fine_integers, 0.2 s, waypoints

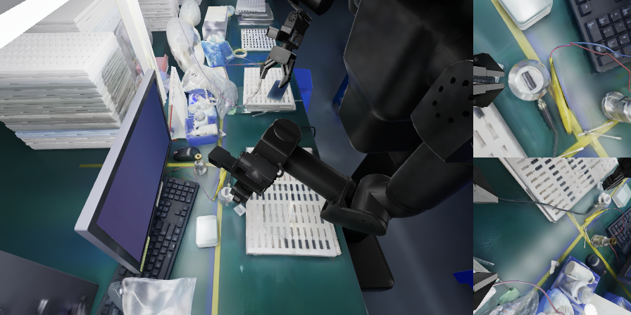R 188 -308 203, 38 37 -85, 71 -71 0, 81. L 323 96 52, 20 -15 -97, -57 -82 1, 9. Camera 334 431 681, -1 -62 -78, -100 3 -1
18770,-30813,20256,-26177,-10824,-7512,8066,32307,9601,5236,29027,-9014,3608,857

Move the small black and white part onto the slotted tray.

18769,-30809,20265,-26179,-10815,-7506,8088,32218,9547,5196,28991,-9075,3600,268
